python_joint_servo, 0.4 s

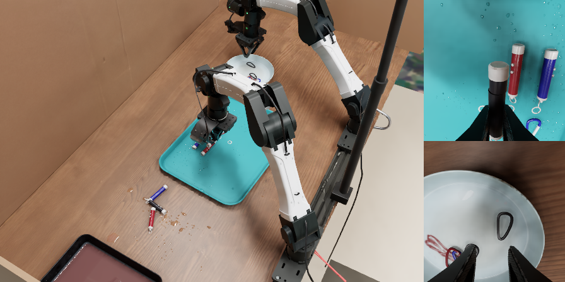R joints -17 141 128 -77 -1 -5, 460 -389 69, 1 0 -100, -21 -98 0, 29. L joints -31 125 103 -67 -1 -116, 367 30 73, 2 -1 -100, 100 -9 2, 12. Camera -74 849 1120, 32 -57 -76, -87 -49 0
right.servo_j([-0.297, 2.459, 2.237, -1.349, -0.015, -0.081])
right.gripper.move(0.029)
left.servo_j([-0.541, 2.187, 1.801, -1.164, -0.012, -2.032])
left.gripper.move(0.012)

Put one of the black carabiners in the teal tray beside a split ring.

right.servo_j([-0.324, 2.486, 2.239, -1.327, -0.012, -0.039])
right.gripper.move(0.030)
left.servo_j([-0.563, 2.218, 1.775, -1.126, -0.005, -2.058])
left.gripper.move(0.005)
